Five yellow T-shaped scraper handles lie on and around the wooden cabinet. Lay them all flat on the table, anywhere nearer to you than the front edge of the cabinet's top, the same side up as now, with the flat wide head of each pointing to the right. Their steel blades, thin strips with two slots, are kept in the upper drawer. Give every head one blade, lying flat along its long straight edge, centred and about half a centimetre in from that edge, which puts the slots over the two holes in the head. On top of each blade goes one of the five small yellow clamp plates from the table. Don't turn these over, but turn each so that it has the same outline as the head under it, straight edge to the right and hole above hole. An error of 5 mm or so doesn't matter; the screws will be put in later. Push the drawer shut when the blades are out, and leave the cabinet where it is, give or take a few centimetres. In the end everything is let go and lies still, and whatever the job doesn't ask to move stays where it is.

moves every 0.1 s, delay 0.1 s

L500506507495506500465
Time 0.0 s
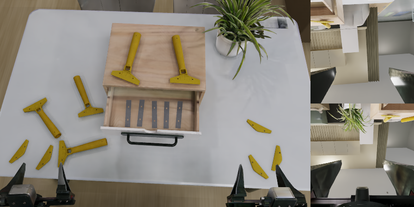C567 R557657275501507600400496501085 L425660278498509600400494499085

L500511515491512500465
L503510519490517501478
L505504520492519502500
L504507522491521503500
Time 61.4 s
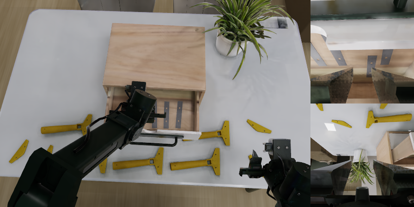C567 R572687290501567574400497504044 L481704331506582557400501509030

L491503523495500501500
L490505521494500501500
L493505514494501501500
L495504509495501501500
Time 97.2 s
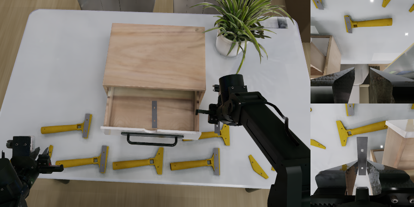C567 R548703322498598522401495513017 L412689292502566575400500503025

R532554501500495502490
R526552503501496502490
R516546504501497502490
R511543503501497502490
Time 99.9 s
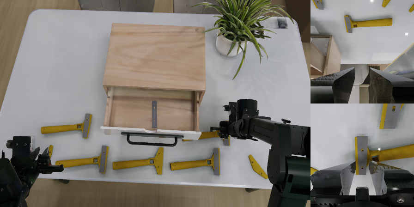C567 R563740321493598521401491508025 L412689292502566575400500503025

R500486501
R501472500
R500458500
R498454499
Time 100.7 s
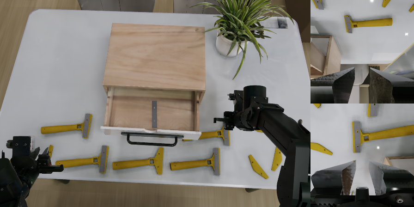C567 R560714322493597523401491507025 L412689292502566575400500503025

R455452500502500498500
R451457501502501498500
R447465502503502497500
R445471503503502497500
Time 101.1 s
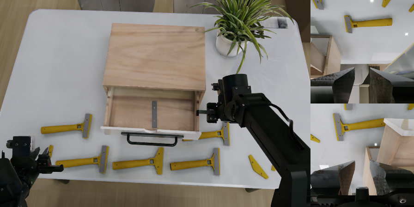C567 R542697323493596527400492504029 L412689292502566575400500503025

R441483505504502497500
R439492507504502496500
R441506507504502496500
R442513508504502496500
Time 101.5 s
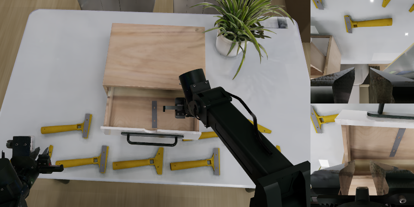C567 R518691325496595532400495502029 L412689292502566575400500503025

R451518509504502497500
R458519510504502497500
R469517509504502497500
R476515508504502498500
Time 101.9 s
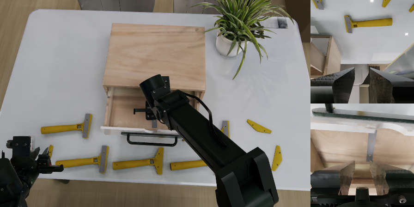C567 R498699327498594535400498501029 L412689292502566575400500503025

R488507506503502498500
R498501504502502499500
R503497503502502499500
R503498503
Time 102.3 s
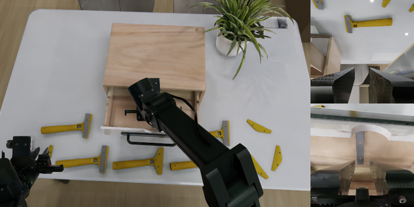C567 R493702328499593536400498501029 L412689292502566575400500503025

R503498503
R503497503
R502498502
R501498501
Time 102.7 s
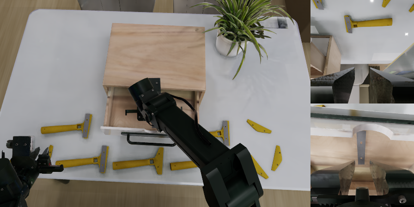C567 R493702328500593537400499502029 L412689292502566575400500503025

hold
hold
hold
hold
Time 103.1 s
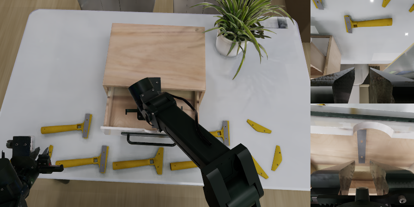C567 R494702329500593538400499503029 L412689292502566575400500503025

R500509500
R500519500
R500521500
R500520500
R500513501
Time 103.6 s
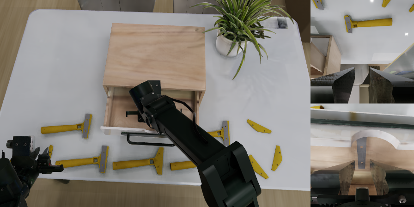C567 R493707329500593538400499503029 L412689292502566575400500503025

R500511500
R501509499
R501508500
R501506500499500499481
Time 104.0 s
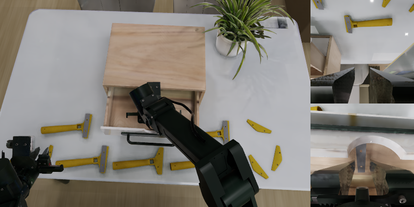C567 R493709329500592538400499503029 L412689292502566575400500503025

R501505499499500499481
R501505498499500500489
R501505498499500500493
R501505498499499500493
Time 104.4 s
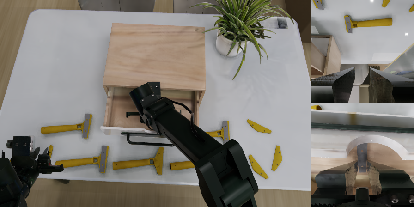C567 R493710329500592539400499503017 L412689292502566575400500503025

R501505498499499499494
R501499498
R500492498
R501488498
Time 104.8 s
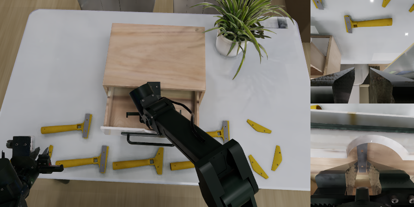C567 R493710329500592539400499503017 L412689292502566575400500503025

R500484499
R499486501
R498491501
R499495500
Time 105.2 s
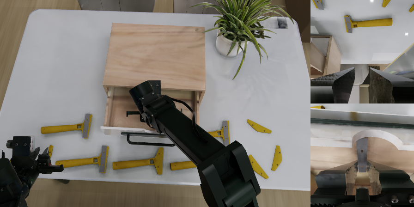C567 R494707329501593538400500503017 L412689292502566575400500503025

R499495500
R498495500
R498495500
R499496501
R500497501
hold
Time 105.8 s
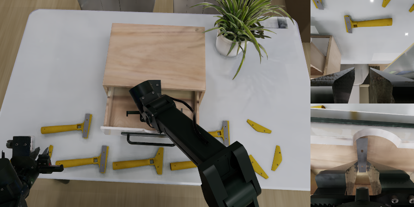C567 R494706329501593538400500503017 L412689292502566575400500503025

hold
hold
hold
R500488500
R500476500
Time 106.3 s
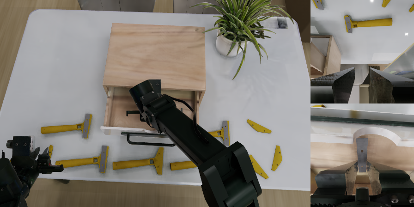C567 R494705329501593538400500503017 L412689292502566575400500503025

R500461501
R500455499
R519468488
R537482479
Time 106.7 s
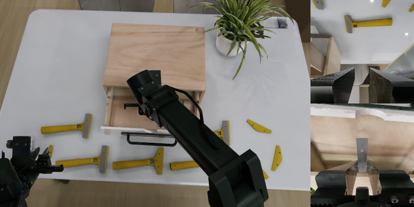C567 R494691329500592539400499502017 L412689292502566575400500503025

R552495474
R556499475
R555499475
R554499475
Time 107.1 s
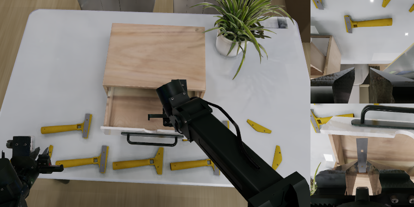C567 R514688318502593537400501504017 L412689292502566575400500503025

R554499474
R554500474
R554499474
R554499474
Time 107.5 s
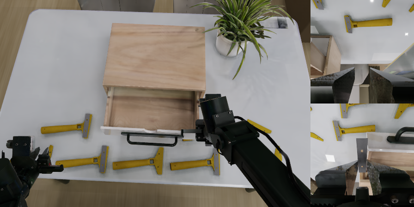C567 R537688307502593537400500504017 L412689292502566575400500503025

R554499473
R554500473
R548499476500498501490
R541499480
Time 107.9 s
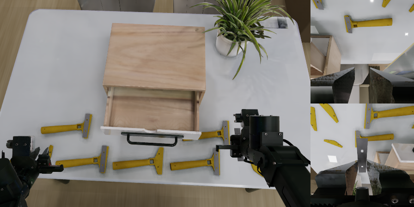C567 R559688296502593537400500506017 L412689292502566575400500503025

R531500483501497501490
R526500485501497501490
R512499492501497501490
R502499498
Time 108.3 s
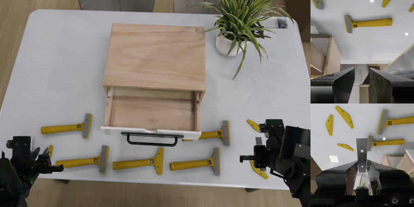C567 R573687290503593537400501505017 L412689292502566575400500503025

R496500500
R497500500
R497500500
R497500501
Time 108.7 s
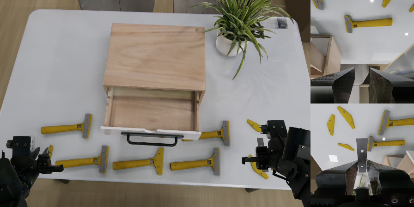C567 R573687289502593538400501503017 L412689292502566575400500503025

R498500501
hold
hold
hold
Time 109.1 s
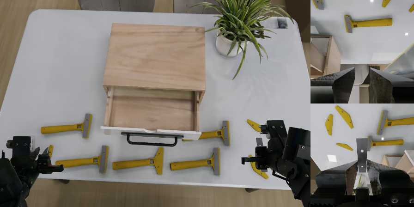C567 R572687290501593538400500503017 L412689292502566575400500503025

hold
L513505503500500500482
L527510505499501499482
L543516508499500499492
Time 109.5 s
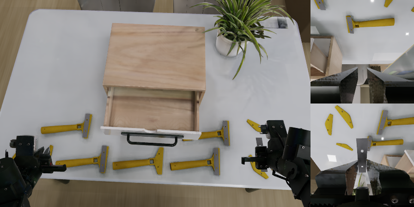C567 R572687290501592538400500503017 L415691292503567574400500504010

L551518510499500500500
L555519511499499500500
L555518512499498500500
L554517514500498500500
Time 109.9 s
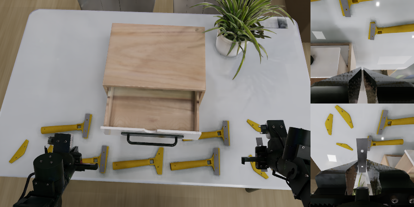C567 R572687290501592538400500503017 L436699295506570571400500509004

L553516513500498500500
L540512516
L528509520
L512504520
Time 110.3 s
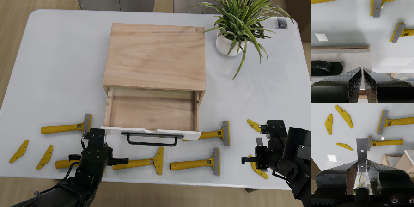C567 R572687290501592538400500503017 L455705301507571570400500509004

L505501517
L499500510
L497502503
L498503500
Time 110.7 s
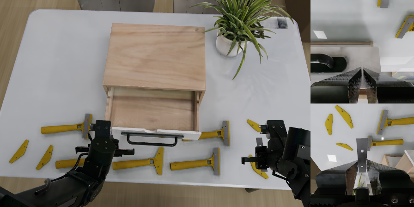C567 R572687290501592538400500503017 L458705306506570571400501508004

L498502500
L498502500
L498501500
hold
hold
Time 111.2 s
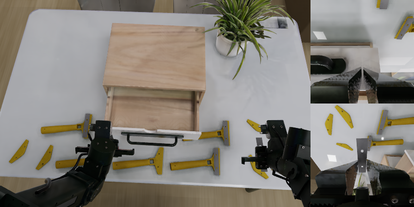C567 R572687290501592538400500503017 L457705306506570571400501507004

hold
hold
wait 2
L501500511
L502500522
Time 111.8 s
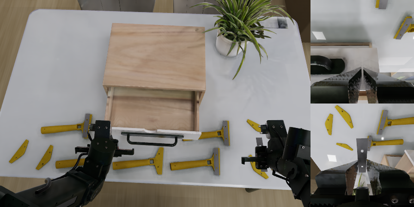C567 R572687290501592538400500503017 L457706307505570571400500507004

L502500531
L503499535
L504497538
L504497537
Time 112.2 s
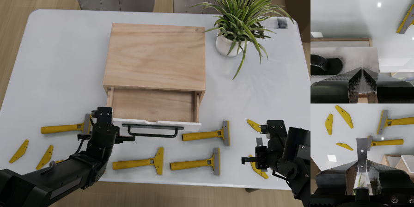C567 R572687290501592538400500503017 L457706318504571570400500506004

L504498537
L504498537
L504498536
L504499535
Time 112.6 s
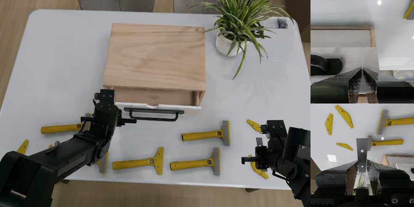C567 R572687290501592538400500503017 L458706332504571571400500506004

L504499531
L503500527
L503500520
L503500516
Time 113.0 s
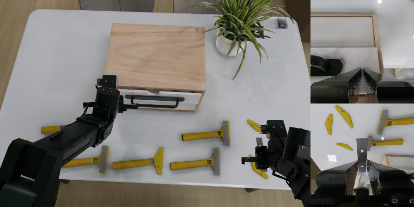C567 R572687290501592538400500503017 L459706343504571571400500506004

L503500509
L502499504
L502498503
L502498503
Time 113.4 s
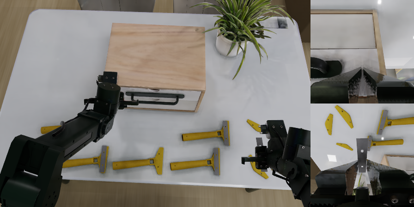C567 R572687290501592538400500503017 L459706345504571570400499506004

L502498504
L502498503
L502497503
L502497503
L502497503
L501497503
L501497503
L501498503
L501498502
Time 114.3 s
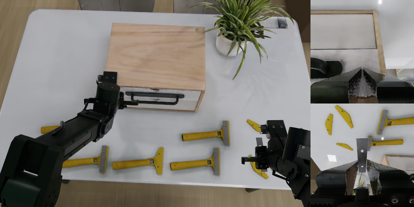C567 R572687290501592538400500503017 L459707345504571570400500507004

L501498502
L501498501
L501498501
R486508501499501501490 L500496487
R471516502 L498493473
R456524504499502502490 L482492456
